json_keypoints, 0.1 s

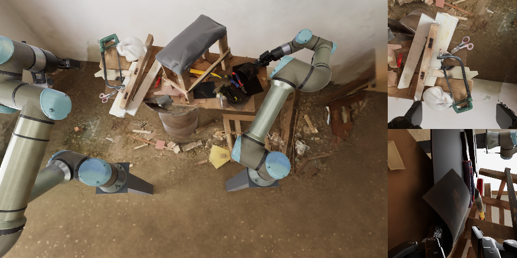R 695 -463 45, -24 91 -34, -9 33 94, 38. L 378 458 445, 51 -1 -86, 0 100 -1, 88. Camera -152 -13 1092, 36 -2 -93, -4 -100 1
{"right": {"points": [724.3, -572.0, 85.7, 697.8, -472.4, 17.8, 692.4, -453.5, 72.0]}, "left": {"points": [316.8, 459.2, 547.7, 377.9, 512.1, 443.9, 378.4, 404.5, 445.2]}}

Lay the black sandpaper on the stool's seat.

{"right": {"points": [722.0, -562.5, 87.0, 695.7, -462.8, 19.2, 690.3, -444.0, 73.2]}}
